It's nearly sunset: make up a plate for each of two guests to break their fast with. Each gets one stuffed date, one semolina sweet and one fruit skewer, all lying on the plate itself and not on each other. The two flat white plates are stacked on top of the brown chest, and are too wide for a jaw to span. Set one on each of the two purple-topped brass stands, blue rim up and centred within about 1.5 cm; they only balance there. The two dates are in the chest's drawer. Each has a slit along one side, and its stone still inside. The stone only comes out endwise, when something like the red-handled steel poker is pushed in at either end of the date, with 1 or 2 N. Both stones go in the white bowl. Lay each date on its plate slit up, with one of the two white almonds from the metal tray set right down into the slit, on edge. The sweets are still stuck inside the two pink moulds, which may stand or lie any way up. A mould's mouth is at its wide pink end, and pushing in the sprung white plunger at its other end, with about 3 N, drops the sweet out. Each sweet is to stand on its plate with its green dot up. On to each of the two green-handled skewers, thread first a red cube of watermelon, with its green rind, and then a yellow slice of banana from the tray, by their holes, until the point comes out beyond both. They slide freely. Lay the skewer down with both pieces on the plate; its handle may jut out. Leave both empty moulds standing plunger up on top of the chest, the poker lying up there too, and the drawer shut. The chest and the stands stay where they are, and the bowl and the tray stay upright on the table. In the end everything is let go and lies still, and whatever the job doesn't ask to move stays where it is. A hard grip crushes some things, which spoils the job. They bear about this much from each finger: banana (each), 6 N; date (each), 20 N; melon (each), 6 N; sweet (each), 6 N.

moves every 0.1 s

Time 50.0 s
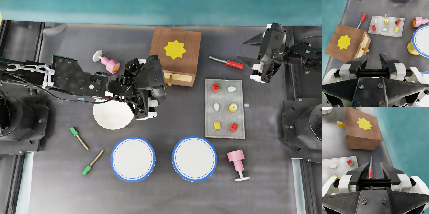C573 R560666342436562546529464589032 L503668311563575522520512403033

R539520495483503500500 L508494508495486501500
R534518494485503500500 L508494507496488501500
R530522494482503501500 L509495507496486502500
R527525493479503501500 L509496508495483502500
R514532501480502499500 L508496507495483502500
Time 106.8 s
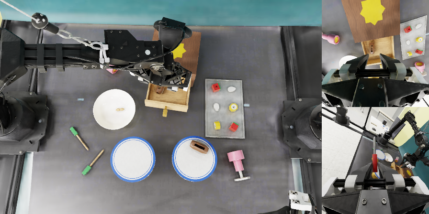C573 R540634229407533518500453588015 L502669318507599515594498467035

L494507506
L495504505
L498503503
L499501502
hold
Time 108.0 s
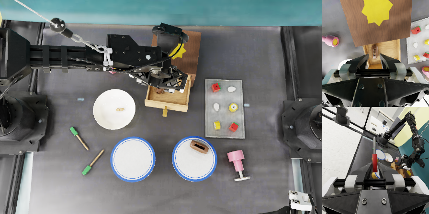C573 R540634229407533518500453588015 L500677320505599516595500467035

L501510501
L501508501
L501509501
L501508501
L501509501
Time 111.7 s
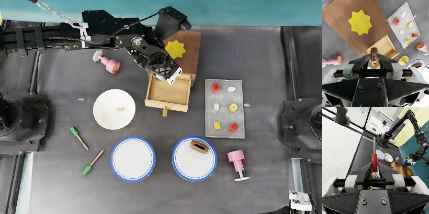C573 R540634229407533518500452588015 L501667323528596500569480430023

R482513507501504492490 L503491495497519487500
R472517514500506489490 L501491493497517487500
R467520519499508487490 L500490493497515488500
R471519518499507488490 L501489493498512489500
R472518519499507488490 L500491493498512490500
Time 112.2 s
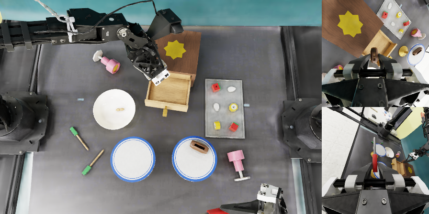C573 R529642234416547525499451587015 L500667321538592488546469417023

R472519521499507487490 L498492491498513490500
R473517522498507488490 L498492492498512490500
R475516525498507488490 L497492491498512490500
R476516527498507487490 L495494490497512490500
R477515527498507488490 L495495490497512490500
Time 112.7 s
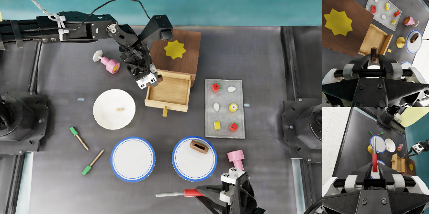C573 R519650245429563533497451587015 L496668317544587476525462411023

R478515530497507489490 L493495489497511490500
R479514532498507488490 L492495489498512490500
R480513532498507489490 L492495489498512491500
R483512535498507489490 L491496488497512491500
R485512536497507489490 L489497487497512491500
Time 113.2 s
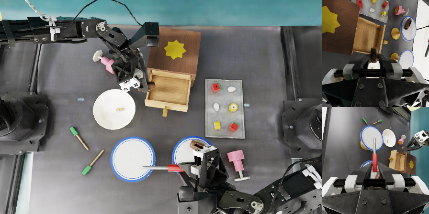C573 R511656258445574538496452588014 L490669313546581463502458409023

R486511535498507489490 L489498487497512491500
R488510538498507490490 L487500486497512491500
R490509538498507490490 L486502486497512491500
R491508537497507490490 L486502486497511491500
R493507539498507490490 L485505486497512491500
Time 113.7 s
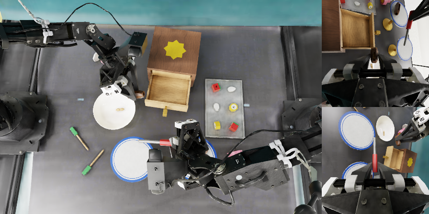C573 R506661275462583542495453588014 L482673308546574452479456413023

R494506540498507491490 L484508485497512491500
R495505538498506492490 L484510486497511492500
R494505535498506493490 L486512487497509493500
R493506529498505494490 L489512489497508494500
R493504523498504496490 L491513491497506495500
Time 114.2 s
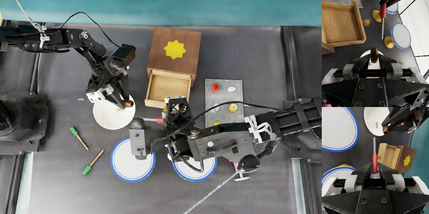C573 R504665290477587544495454589014 L474678303544569442461457419023

R494503519498503497490 L493513492497505496500
R495502516498503498490 L495511493497504497500
R497501512498502498490 L498508494497503498500
R495500508 L501507496497501499500
R493501504 L502508497
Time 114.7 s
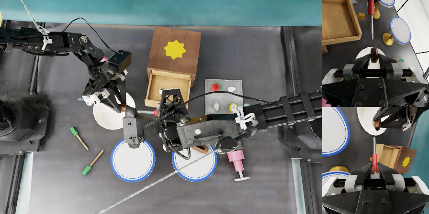C573 R502667295482588544495455589014 L471682301543566439455457422023

R492501502 L502508498
R492500503 L502510499
R492500503498501502490 L503510499
R493500503498501502490 L503508499
R495499503498501502490 L502505499
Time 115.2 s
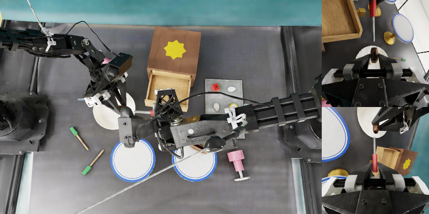C573 R500669295482588543495455589015 L471685301543566438455456422023

R497497502 L503502499
R498496501 L502502499
R498495502 L503502498
R498495502 L503502498
R498496502 L503501499
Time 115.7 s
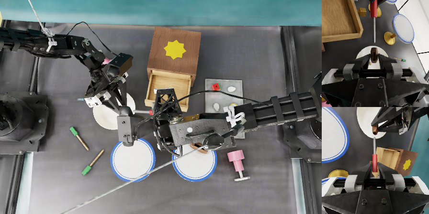C573 R499669296481589543495456590015 L471686301543566438456456422023

R500497500
R500497500
R500497500
R500497500
R500497499
R500497500
R501497500
